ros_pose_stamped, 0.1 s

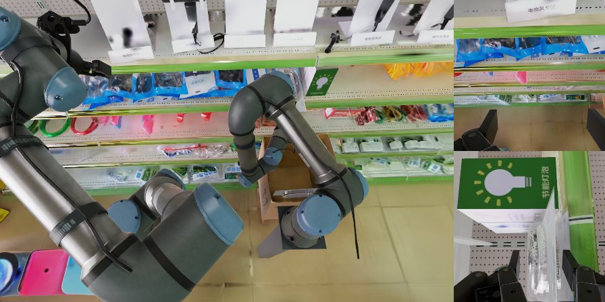R 558 -348 38, 90 -44 0, 0 0 -100, 45. L 375 362 444, 51 2 -86, 0 -100 -2, 88. Camera -154 -33 953, 46 1 -89, -2 -100 -2
right_pose: {position: {x: 0.5583, y: -0.3477, z: 0.0380}, orientation: {x: -0.377, y: 0.599, z: -0.599, w: 0.374}}
right_gripper: {position: 0.0453}
left_pose: {position: {x: 0.3755, y: 0.3625, z: 0.4442}, orientation: {x: -0.965, y: 0.002, z: -0.264, w: 0.012}}
left_gripper: {position: 0.0875}

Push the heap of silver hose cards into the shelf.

right_pose: {position: {x: 0.5735, y: -0.3478, z: 0.0391}, orientation: {x: -0.374, y: 0.600, z: -0.599, w: 0.376}}
right_gripper: {position: 0.0458}
left_gripper: {position: 0.0876}
